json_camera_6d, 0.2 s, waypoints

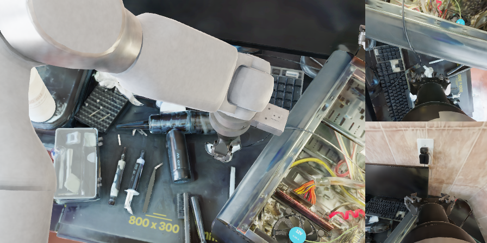R 375 -172 825, 4 -47 88, 100 4 -3, 102. L 87 63 964, 0 39 92, -36 86 -37, 36. Camera 975, 0 -40 -91
{"right": {"position": [0.375, -0.172, 0.825], "rotation": [0.026, -0.880, -0.474, 0.999, 0.043, -0.026], "gripper": 0.102}, "left": {"position": [0.087, 0.063, 0.964], "rotation": [0.934, 0.327, -0.143, -0.357, 0.858, -0.368], "gripper": 0.036}}

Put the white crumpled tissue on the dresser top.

{"right": {"position": [0.375, -0.172, 0.825], "rotation": [0.026, -0.880, -0.474, 0.999, 0.043, -0.026], "gripper": 0.102}, "left": {"position": [0.085, 0.067, 0.964], "rotation": [0.934, 0.327, -0.145, -0.358, 0.855, -0.377], "gripper": 0.000}}
